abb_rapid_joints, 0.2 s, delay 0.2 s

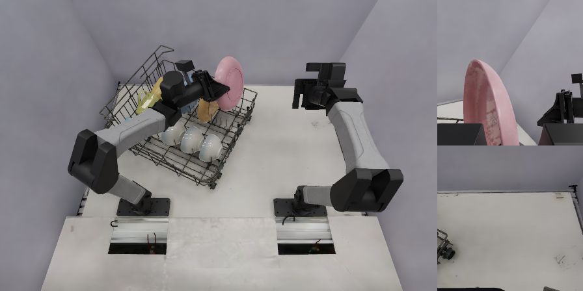R joints -1 72 71 -41 0 0, 335 -310 232, 73 -1 -68, -1 -100 0, 74. L joints -31 84 58 27 24 -33, 347 -12 302, 57 -82 1, -70 -47 54, 13. Camera -191 10 855, 49 0 -87, 0 -100 0
T_ROB_R: MoveAbsJ [-0.9,72.5,70.8,-41.4,-0.3,-0.2], vmax, fine, tool0;
T_ROB_R: g_MoveTo 74.0;
T_ROB_L: MoveAbsJ [-31.1,84.3,58.4,26.8,24.2,-33.1], vmax, fine, tool0;
T_ROB_L: g_MoveTo 13.3;

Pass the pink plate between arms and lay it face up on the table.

T_ROB_L: MoveAbsJ [-36.3,84.1,63.9,19.9,17.9,-12.7], vmax, fine, tool0;
T_ROB_L: g_MoveTo 0.0;
